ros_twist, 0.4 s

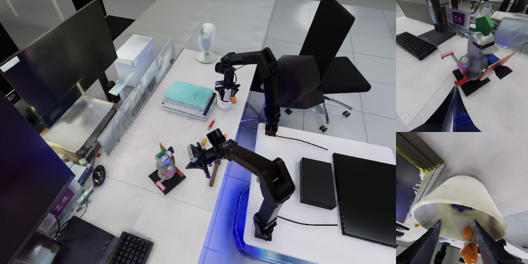R 287 -399 62, -7 34 -94, -77 -61 -17, 59. L 365 168 158, 76 42 -49, 48 -88 0, 0. Camera 201 627 1023, 16 -60 -79, -97 -26 0

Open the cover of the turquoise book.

right_twist: {linear: {x: -0.001, y: 0.000, z: 0.022}, angular: {x: -0.01, y: 0.00, z: 0.00}}
right_gripper: {position: 0.060}
left_twist: {linear: {x: 0.000, y: 0.000, z: 0.000}, angular: {x: 0.00, y: 0.00, z: 0.00}}
left_gripper: {position: 0.000}
